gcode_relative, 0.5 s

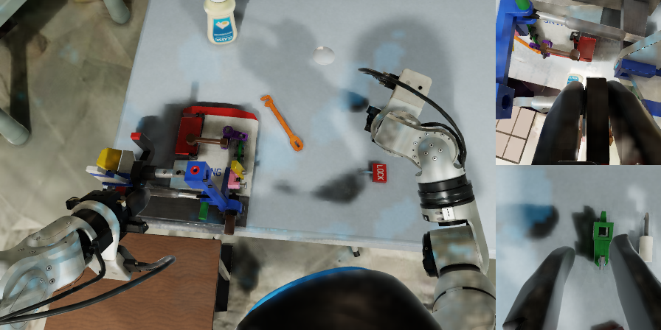R 333 -299 46, 46 -38 -80, -68 -74 -4, 35. L 309 131 139, 53 -44 -73, 41 88 -22, 12. Camera 111 33 661, 33 -11 -94, -32 -95 0

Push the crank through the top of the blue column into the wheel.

T1 G91 G1 X-2.6 Y-2.8 Z-0.2 A-0.7 B0.5 C-0.6 S35.4
T2 G91 G1 X0.0 Y0.0 Z0.0 A0.0 B0.0 C0.0 S0.0
